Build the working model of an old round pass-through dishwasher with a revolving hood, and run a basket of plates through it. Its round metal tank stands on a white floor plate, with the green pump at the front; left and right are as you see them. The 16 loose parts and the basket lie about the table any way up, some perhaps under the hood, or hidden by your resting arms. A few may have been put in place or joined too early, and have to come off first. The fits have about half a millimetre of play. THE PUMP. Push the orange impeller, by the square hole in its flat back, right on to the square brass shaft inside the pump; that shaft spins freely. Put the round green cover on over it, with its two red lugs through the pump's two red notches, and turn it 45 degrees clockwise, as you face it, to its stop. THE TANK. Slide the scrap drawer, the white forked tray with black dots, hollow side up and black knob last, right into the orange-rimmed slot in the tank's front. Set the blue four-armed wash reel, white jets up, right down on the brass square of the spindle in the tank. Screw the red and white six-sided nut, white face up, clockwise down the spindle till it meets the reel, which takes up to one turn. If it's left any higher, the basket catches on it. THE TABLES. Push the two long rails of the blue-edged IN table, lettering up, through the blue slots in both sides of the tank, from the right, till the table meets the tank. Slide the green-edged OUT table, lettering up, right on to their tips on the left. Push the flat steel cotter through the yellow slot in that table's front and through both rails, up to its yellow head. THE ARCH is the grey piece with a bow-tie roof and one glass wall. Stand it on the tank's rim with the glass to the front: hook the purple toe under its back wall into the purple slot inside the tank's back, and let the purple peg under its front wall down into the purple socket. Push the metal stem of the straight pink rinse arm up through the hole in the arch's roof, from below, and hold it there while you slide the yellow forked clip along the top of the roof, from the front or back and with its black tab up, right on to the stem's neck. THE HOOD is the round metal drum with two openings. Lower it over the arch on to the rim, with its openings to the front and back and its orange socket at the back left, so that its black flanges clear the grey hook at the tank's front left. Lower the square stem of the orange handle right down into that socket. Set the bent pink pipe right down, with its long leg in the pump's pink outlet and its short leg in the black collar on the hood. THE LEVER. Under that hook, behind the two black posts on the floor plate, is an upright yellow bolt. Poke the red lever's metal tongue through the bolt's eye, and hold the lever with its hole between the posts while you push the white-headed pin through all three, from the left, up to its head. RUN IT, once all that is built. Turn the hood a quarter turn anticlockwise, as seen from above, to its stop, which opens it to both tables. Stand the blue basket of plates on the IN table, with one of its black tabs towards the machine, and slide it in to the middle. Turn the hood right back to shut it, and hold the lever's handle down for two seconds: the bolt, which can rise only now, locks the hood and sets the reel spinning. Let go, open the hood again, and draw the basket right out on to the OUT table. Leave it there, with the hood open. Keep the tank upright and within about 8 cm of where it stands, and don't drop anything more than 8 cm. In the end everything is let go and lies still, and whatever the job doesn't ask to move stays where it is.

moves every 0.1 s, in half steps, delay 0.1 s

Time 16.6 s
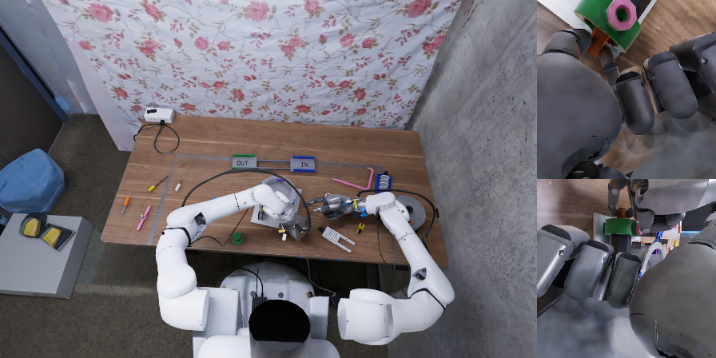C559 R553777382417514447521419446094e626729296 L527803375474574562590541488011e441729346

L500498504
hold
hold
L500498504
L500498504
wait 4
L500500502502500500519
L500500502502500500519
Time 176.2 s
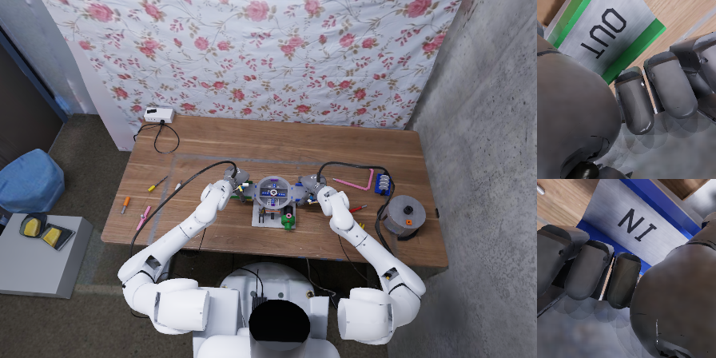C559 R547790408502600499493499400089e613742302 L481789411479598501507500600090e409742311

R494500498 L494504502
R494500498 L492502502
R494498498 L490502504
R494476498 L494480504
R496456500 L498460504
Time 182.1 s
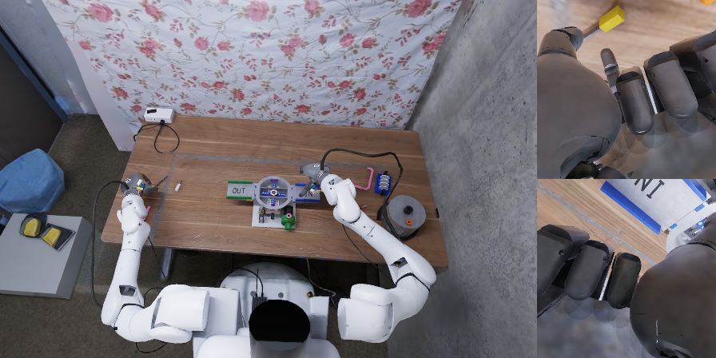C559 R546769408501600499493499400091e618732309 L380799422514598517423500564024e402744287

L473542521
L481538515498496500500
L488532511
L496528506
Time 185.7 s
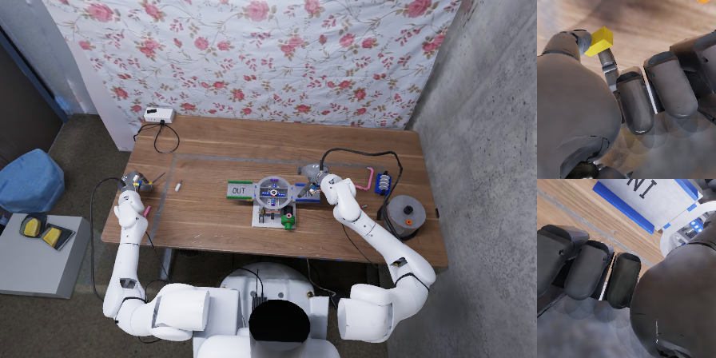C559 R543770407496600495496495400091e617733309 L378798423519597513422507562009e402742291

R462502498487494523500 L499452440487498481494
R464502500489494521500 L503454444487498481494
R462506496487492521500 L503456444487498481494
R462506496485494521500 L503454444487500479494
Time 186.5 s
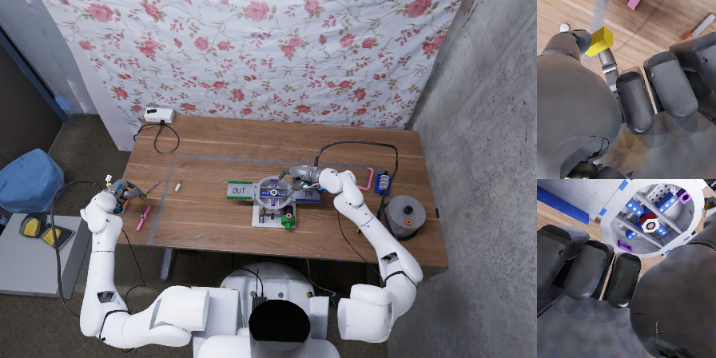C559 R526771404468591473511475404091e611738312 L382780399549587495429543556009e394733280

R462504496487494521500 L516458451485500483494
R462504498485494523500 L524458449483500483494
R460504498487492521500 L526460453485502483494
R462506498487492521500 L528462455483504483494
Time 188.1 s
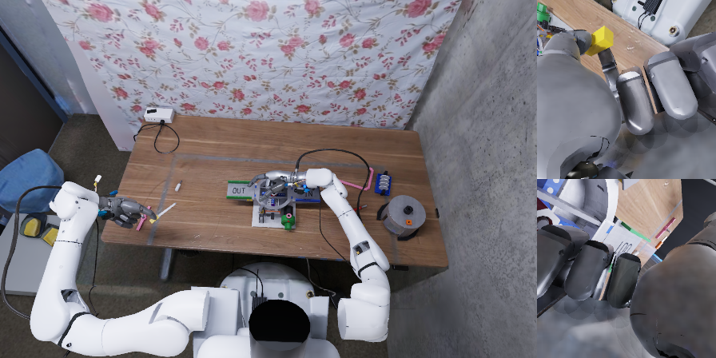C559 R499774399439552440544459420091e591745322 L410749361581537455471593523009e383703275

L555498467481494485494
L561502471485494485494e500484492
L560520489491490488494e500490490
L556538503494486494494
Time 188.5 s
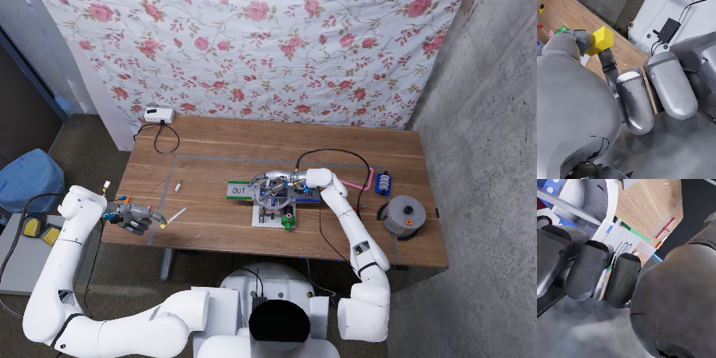C559 R499774399439552440544459420091e591745322 L421748356587522455481597512009e382699274

L558542505496484494494
L538526504498490496494
L538524506498490496494
L551532514498486494494
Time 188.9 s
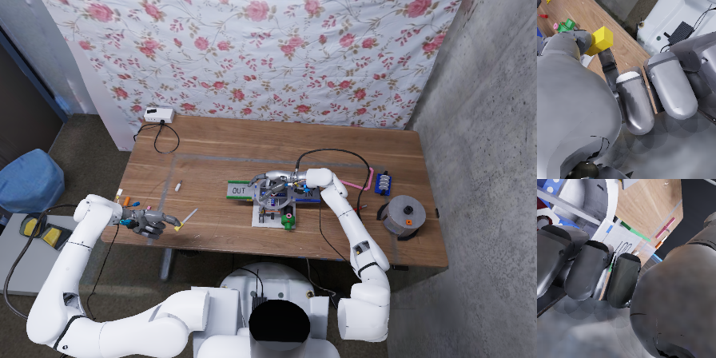C559 R499774399439552440544459420091e591745322 L431755358591518464484598508009e383702273

L563540511498484492494e504532498
L540526508500490496494e502508496
L534528506500492498494
L549536510498486496494
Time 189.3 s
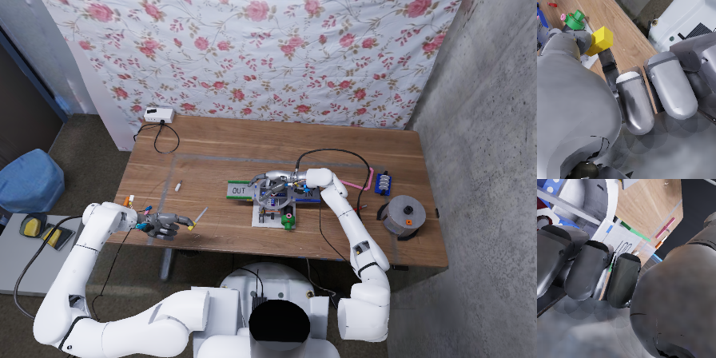C559 R499774399439552440544459420091e591745322 L440761361595514472487599506009e384707273

L561540509498484492494
L540526506500492494494e502502496
L542526508500490496494e496484498
L546542508496484498494
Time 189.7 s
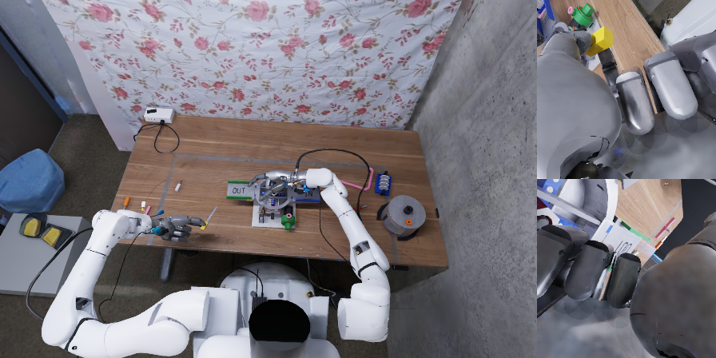C559 R499774399439552440544459420091e591745322 L450766364598510482491599505009e385713272

L558548503494484494494
L540530500498492496494
L540528504500492496494e502504500
Re508494504 L551534514500486494494e504510502
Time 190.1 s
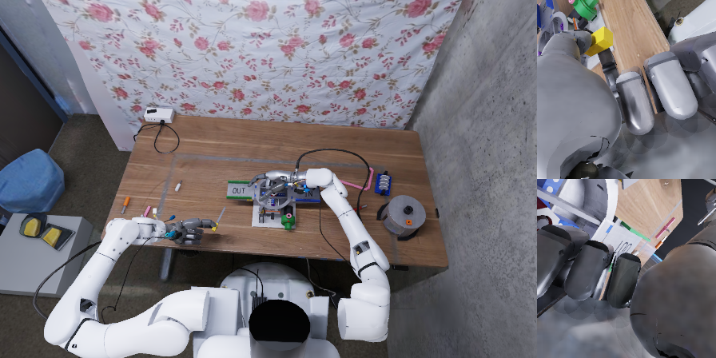C559 R499774399439552440544459420091e591744322 L459773366599507491493600503009e385714272

Re508494504 L562546503496486492494
R502504498 L544532498496492494494
L544528502498490496494
L553532512500484496494
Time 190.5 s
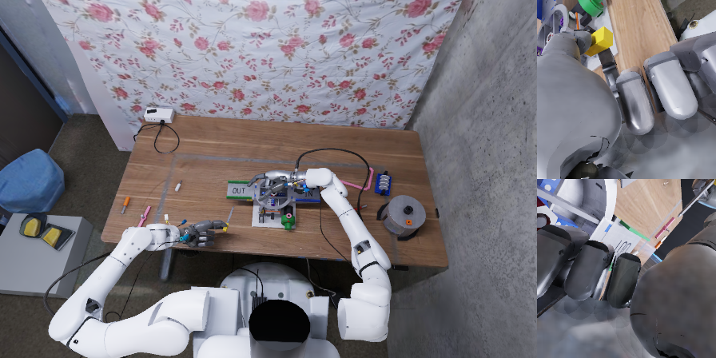C559 R499774399439552440544460420091e591744322 L468780368600504501496600501009e386717272

L568538507498486492494
L548526502498492492494
L542522504498492494494
L543526512498488496494
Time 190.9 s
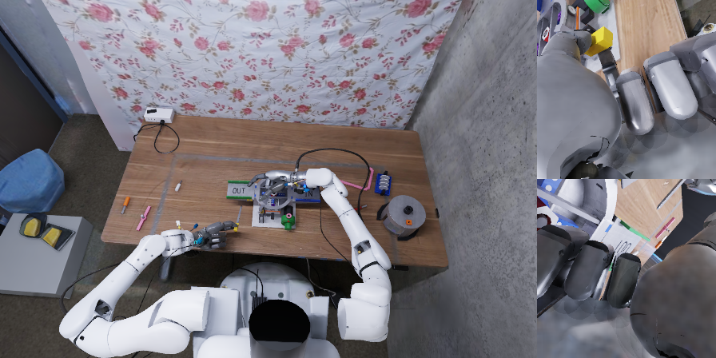C559 R499774399439552440544459420091e592744322 L478786370599500510500600500009e389724273

L549524510498490494494
L540518506500492494494
L528512505500494496494
L518506509
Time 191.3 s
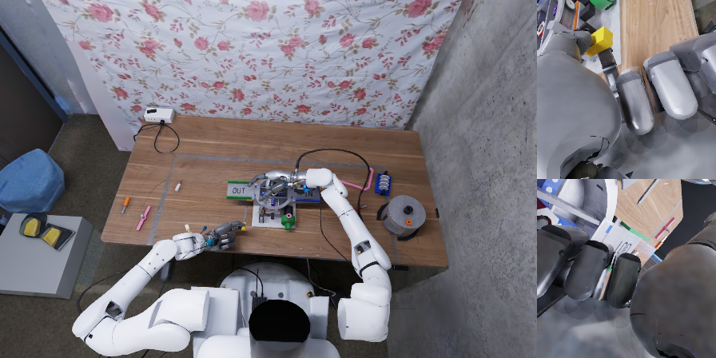C559 R499774399439552440544459420091e592744322 L485791373598498518502600499009e393731274

L511502518
L505500520
L505500516
L505500514
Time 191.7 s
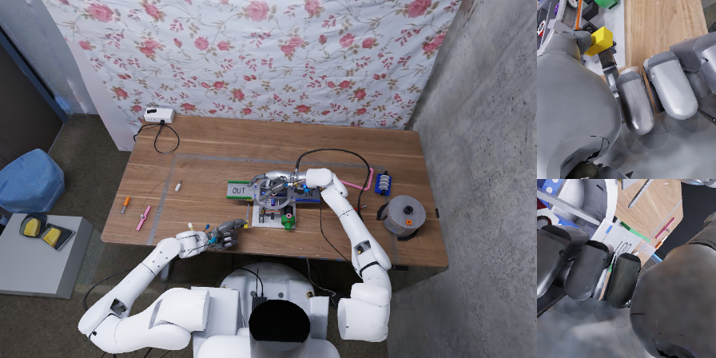C559 R499774399439552440544459420091e592744322 L487792375598497518503600499009e394734276

L503502514
L503502514
L502502508
hold
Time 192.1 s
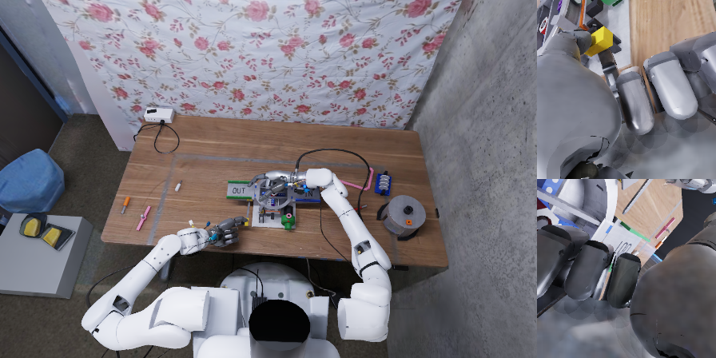C559 R499774399439552440544459420091e592744322 L487792378598497518503600499009e395735278

hold
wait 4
L504500504504494500494
L508500510506490500494
L512502501504492500494
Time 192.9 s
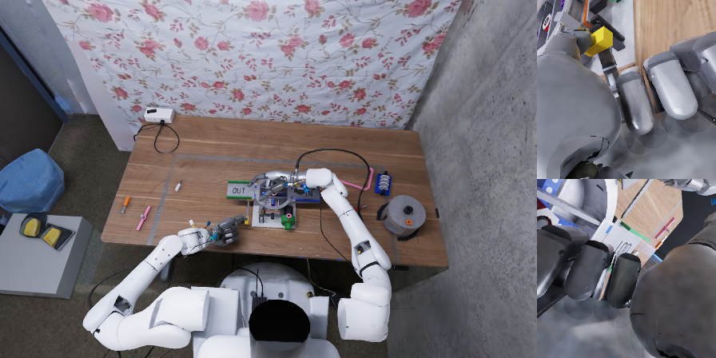C559 R499774399439552440544459420091e592744322 L487792379598497520502600501009e396736278

L508502502
L504500504
L502498508
L500498510
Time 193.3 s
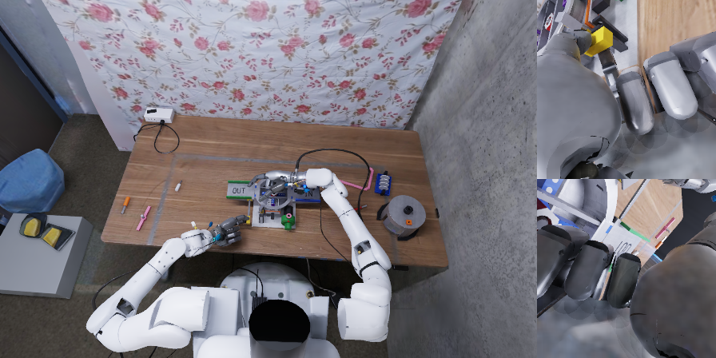C559 R499774399439552440544459420091e592744322 L488792381597497523502600503009e397738276

L500500506
hold
hold
hold
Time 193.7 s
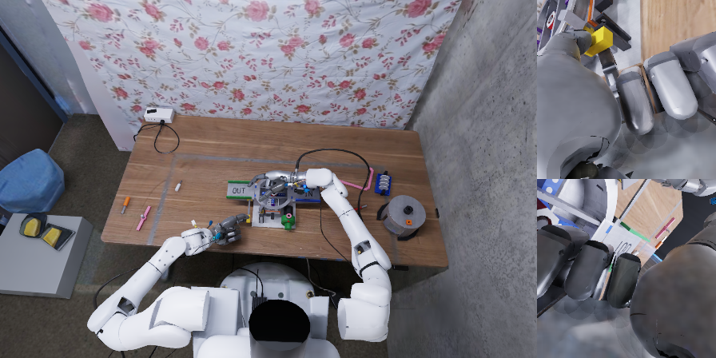C559 R499774399439552440544459420091e592744322 L488792382597497523502600503009e397739278

L500500508
L501500516502502502494
L501500518502502504494
L501500514
L501498512
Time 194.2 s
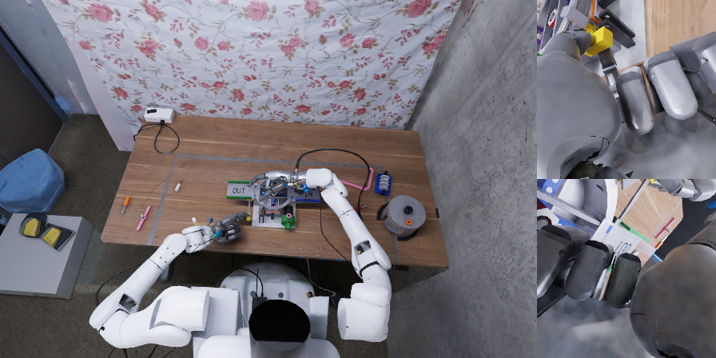C559 R499774399439552440544459420091e592744322 L488792384597498523501600503009e398739279

L501500512
L501500512
L501500512
L498500508
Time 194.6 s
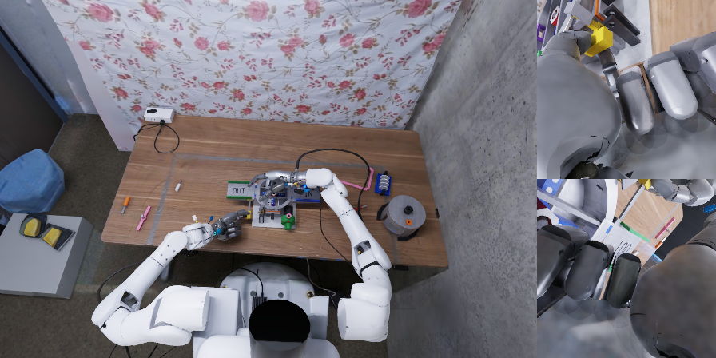C559 R499774399439552440544459420091e592744322 L489792386597498522501600503009e399740282

hold
hold
hold
L501500516
L500498534
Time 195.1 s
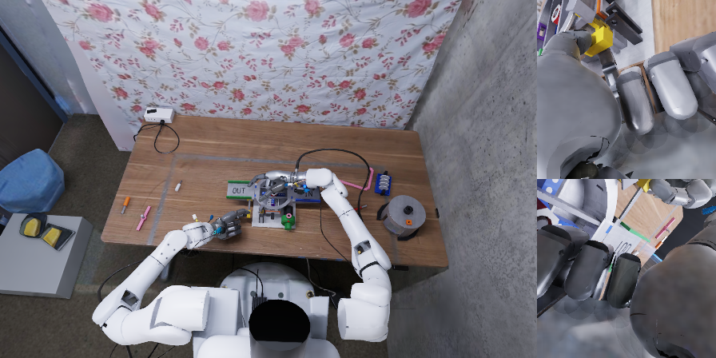C559 R499774399439552440544459420091e592744322 L489792388597498522501600503009e399740283

L499498528
L499498526
L501500528
L499500528
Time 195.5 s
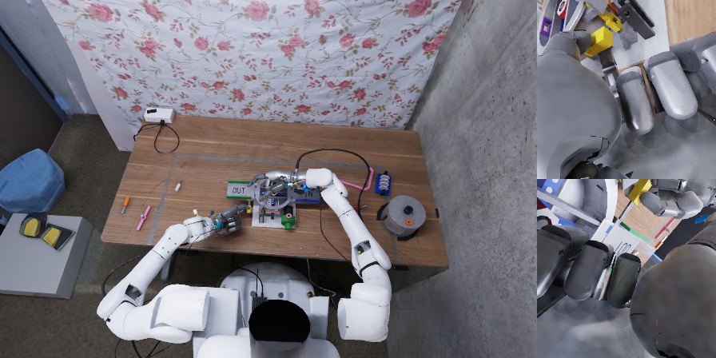C559 R499774399439552440544459420091e592744322 L489792393597498522501600503009e400742287

L499498522
L499498518
L499500518502500498494
L499500518
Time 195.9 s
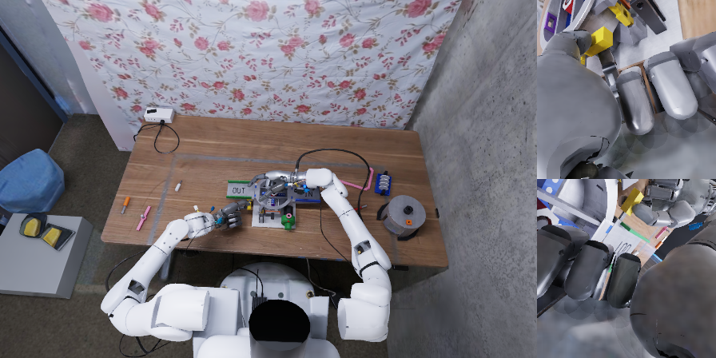C559 R499774399439552440544459420091e592744322 L489792397598498522501600503009e402742290

L499500512
L499498512
L499498514
L498498510
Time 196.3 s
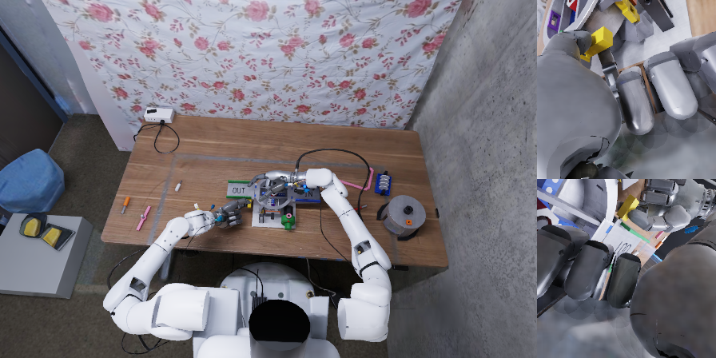C559 R499774399439552440544459420091e592744322 L489792399598497522502600504009e402743292

L498500506
L498498506
L498498504
L498498504
L498498504
L498498504
L498498504
L498498504
L498498504
L498498504
L498498504
L498498504
L498498504500498500519
L498498504500498500519
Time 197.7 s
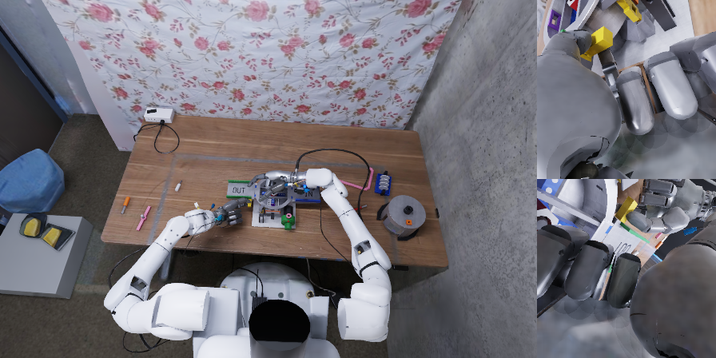C559 R499774399439552440544459420092e592744322 L489792400598497522502600504009e403743293

L498498504500500500511
hold
hold
hold
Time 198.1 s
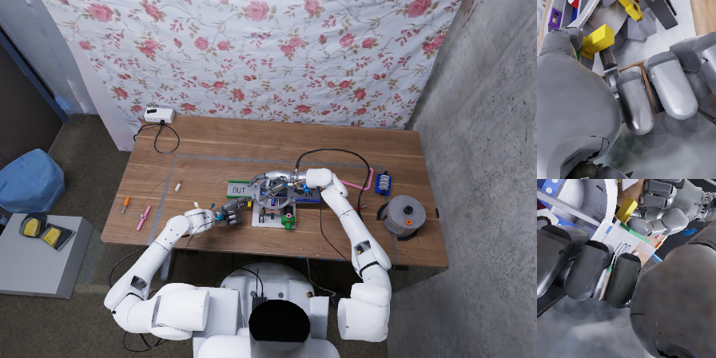C559 R499774399439552440544459420092e592744322 L489792400598497522502600503022e403743293

hold
R528500499500506494460 L483500485
R558500495501512486460 L467500470
R574498494503514482479 L463488470504504508500
